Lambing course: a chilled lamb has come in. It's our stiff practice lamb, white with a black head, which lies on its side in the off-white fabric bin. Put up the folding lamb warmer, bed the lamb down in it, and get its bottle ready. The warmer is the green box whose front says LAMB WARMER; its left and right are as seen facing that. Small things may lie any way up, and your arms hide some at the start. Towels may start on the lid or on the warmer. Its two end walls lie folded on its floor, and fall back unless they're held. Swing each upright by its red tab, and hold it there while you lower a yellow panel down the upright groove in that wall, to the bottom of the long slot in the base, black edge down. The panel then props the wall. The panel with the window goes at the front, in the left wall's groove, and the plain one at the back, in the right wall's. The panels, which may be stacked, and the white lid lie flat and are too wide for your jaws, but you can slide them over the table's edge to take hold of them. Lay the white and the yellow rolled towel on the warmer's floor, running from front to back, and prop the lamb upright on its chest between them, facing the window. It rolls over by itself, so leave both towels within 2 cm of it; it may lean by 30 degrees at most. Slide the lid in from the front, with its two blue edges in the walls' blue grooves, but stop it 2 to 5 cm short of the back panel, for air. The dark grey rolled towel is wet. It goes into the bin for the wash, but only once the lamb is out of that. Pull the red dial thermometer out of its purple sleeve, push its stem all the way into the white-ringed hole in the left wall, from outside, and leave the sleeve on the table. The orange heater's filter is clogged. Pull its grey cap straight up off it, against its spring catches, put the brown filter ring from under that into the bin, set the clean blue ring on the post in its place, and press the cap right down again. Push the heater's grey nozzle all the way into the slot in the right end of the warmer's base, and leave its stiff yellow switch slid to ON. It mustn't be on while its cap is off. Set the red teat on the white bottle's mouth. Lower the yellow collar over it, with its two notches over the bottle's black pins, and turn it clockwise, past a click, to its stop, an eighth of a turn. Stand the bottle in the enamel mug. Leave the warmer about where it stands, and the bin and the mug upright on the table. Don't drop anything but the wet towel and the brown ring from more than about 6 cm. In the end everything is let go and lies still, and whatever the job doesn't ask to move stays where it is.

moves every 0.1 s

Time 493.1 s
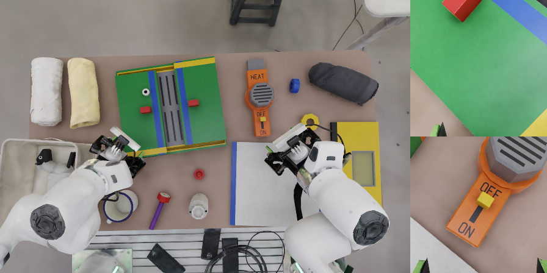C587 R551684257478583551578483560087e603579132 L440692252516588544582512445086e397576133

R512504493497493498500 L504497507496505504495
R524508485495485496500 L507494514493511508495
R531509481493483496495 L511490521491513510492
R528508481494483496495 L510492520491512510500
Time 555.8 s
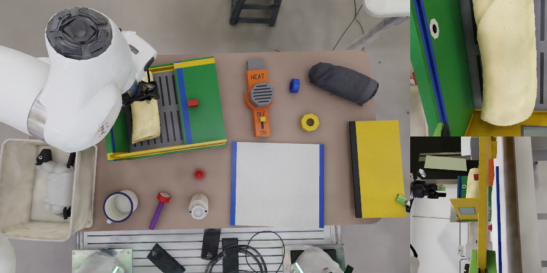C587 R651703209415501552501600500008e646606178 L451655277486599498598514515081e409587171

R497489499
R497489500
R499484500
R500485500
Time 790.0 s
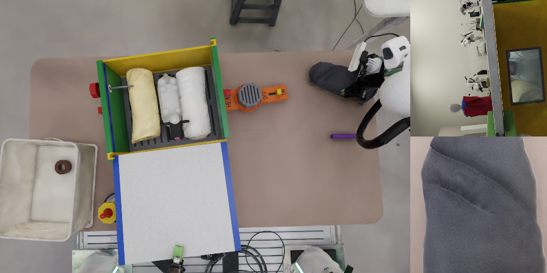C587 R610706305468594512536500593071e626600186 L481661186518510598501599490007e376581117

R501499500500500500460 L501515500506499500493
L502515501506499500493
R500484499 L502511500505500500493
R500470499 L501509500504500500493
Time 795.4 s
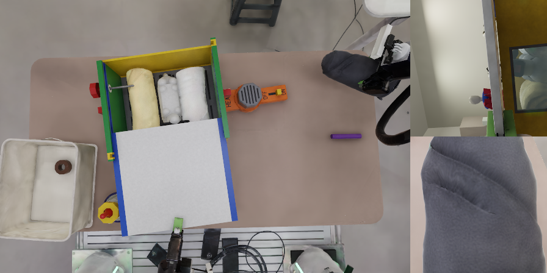C587 R610683305468594512536500593071e622595180 L480668204514498599500600502007e395577122

L497501535
L497501534
L497501534
L498502535
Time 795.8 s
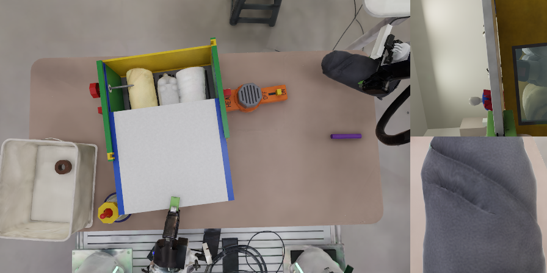C587 R610683305468594512536500593071e622595180 L478668218514498599500600502007e397577125

L498502535
L498502535
L498502533
L498502529
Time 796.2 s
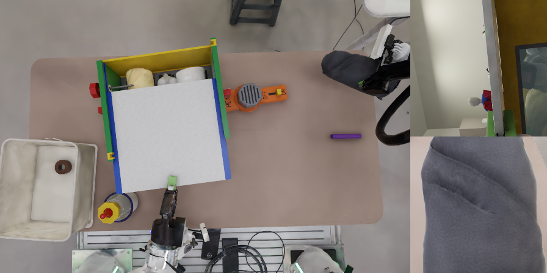C587 R610683305468594512536500593071e622595180 L476668232514498599500600502007e400577129

L499502522
L499502517
L499501515
L500502514
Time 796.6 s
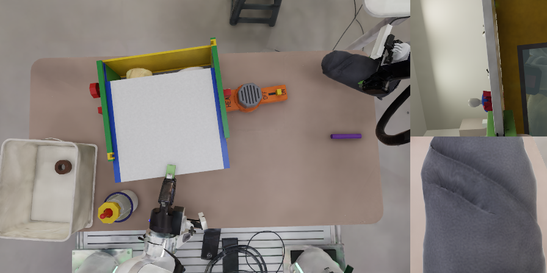C587 R610683305468594512536500593071e622595180 L475668238515498599500600502007e402577132

L500502511
L500502508
L500502507
L500502508
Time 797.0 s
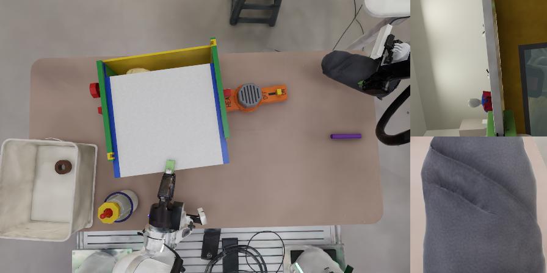C587 R610683305468594512536500593071e622595180 L474668241515498599500600502007e402577133

L500502510
L500502510
L500502506
L501502502
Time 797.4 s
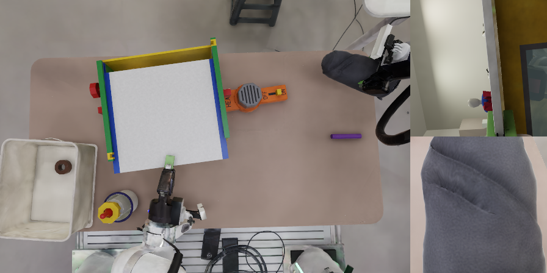C587 R610683305468594512536500593071e622595180 L474668244514498599500600502007e403577135

L501502500
L501502500
L501502500
L501502500
L501502500
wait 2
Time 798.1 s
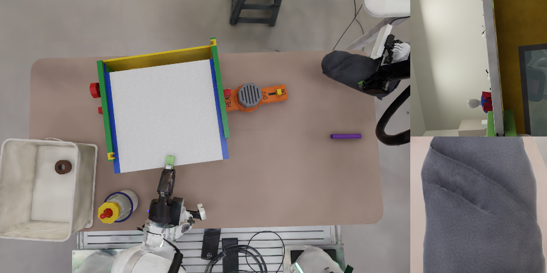C587 R610683305468594512536500593071e622594180 L474668244515499599500600501007e403577135

hold
hold
R486494497499502501490 L500500501500500500528
R473488494498503502490 L500500501500500500528
R464484491498504502490 L500500500500499501527
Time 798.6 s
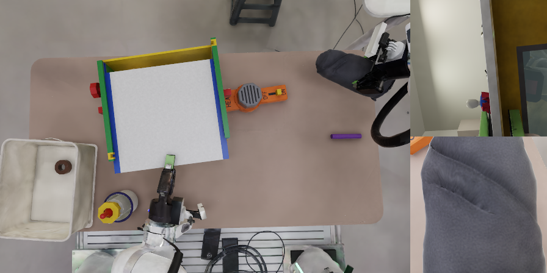C587 R603680304467594511538502592071e620593179 L474668244515499599500600501022e403577135

R478489493499503501490 L500499500500500500517
R480492494499503501490 L500499499500500500508
R475490494499504502490
R465485492499504502490
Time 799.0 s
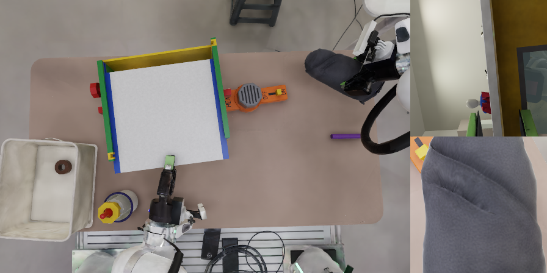C587 R592676301465593511543505590071e616591177 L475668244515499599500600501034e403577135

R477489493
R481492495499503502490
R476491495498504503490
R465485493498504502490
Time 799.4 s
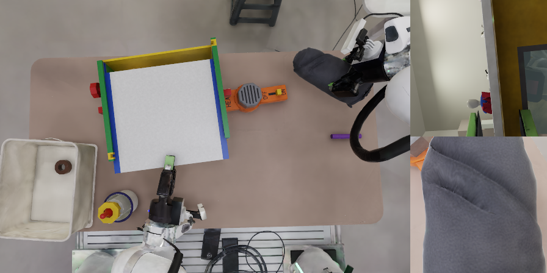C587 R581671299463592511547508588071e613589174 L474668244515499599500600501034e403577135

R476489493
R480491494499502502490 L502500489
R477491494498504503490 L504500477
R466485492498504503490 L506499469
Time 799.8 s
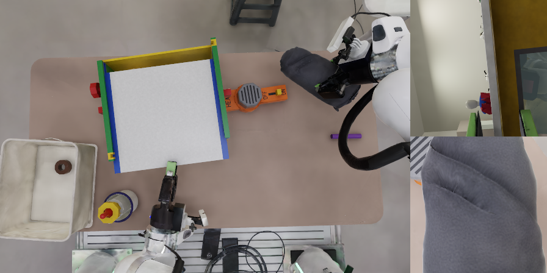C587 R570667297461592511551511585071e610587172 L476668238515499599500600501034e402577133

R476488493 L503498480
R480490494499503501490 L502500483
R477491494498504502490 L504500479
R465486492498504503490 L506499469
